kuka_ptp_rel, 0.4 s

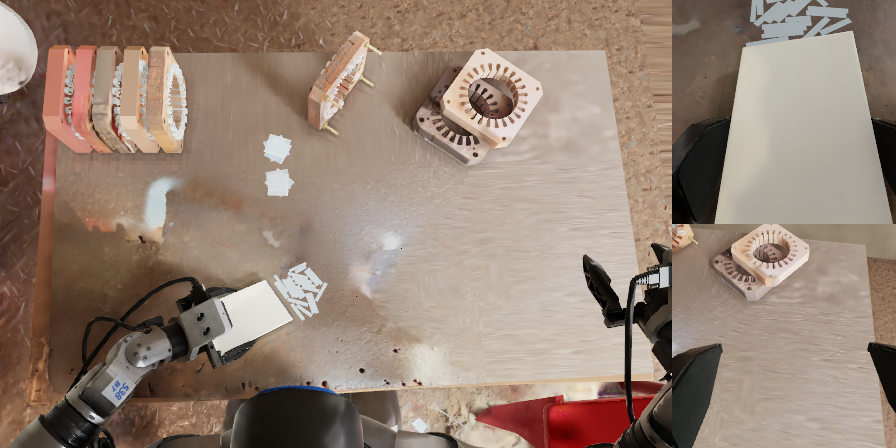R joints 38 -94 -95 12 45 74 64, 232 -366 244, 79 13 -60, 16 -99 -1, 82. L joints 28 85 21 -48 -57 25 -25, 175 102 21, 30 -72 -63, -91 -40 2, 76. Camera 146 -3 860, 20 -5 -98, -1 -100 5

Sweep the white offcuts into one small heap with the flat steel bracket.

R: GRIP(81.8)
L: PTP_REL {A1 7.72, A2 -6.07, A3 15.84, A4 9.59, A5 7.53, A6 -5.76, A7 -26.51}
L: GRIP(61.2)
